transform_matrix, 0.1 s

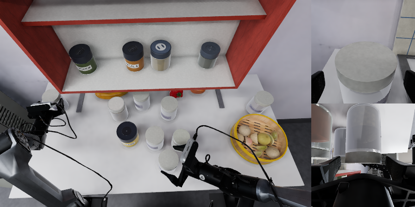R 148 -51 113, 42 74 -52, -87 49 -1, 98. L 435 491 101, 96 10 -25, 11 -99 1, 96. Camera -5 1 803, 51 -1 -86, -3 -100 -1
right matrix: -0.247 -0.871 0.424 0.148 -0.454 0.491 0.743 -0.051 -0.856 -0.009 -0.517 0.113; gripper: 0.098
left matrix: 0.250 0.108 0.962 0.435 0.035 -0.994 0.103 0.491 0.968 0.008 -0.252 0.101; gripper: 0.096

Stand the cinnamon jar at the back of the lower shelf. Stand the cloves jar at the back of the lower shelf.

right matrix: -0.243 -0.864 0.441 0.153 -0.430 0.504 0.749 -0.044 -0.870 -0.008 -0.494 0.083; gripper: 0.100
left matrix: 0.242 0.109 0.964 0.464 0.034 -0.994 0.104 0.495 0.970 0.008 -0.245 0.079; gripper: 0.097
